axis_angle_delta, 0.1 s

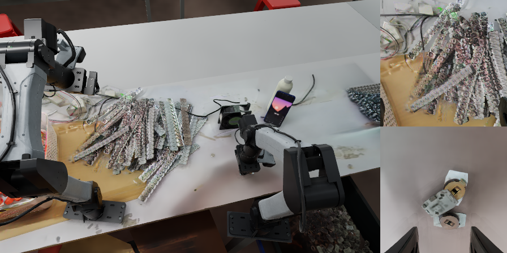R 205 -230 30, 1 1 -100, -98 -19 -2, 45. L 280 321 323, 49 0 -87, 0 -100 0, 98. Camera -192 -39 842, 57 3 -82, 8 -100 3

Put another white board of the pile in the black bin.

right position: -0.3 -0.1 -0.9; rotation: -0.17 0.84 0.51 1.0; gripper: 4.6
left position: 0.0 0.0 0.0; rotation: -0.82 0.00 -0.57 0.1
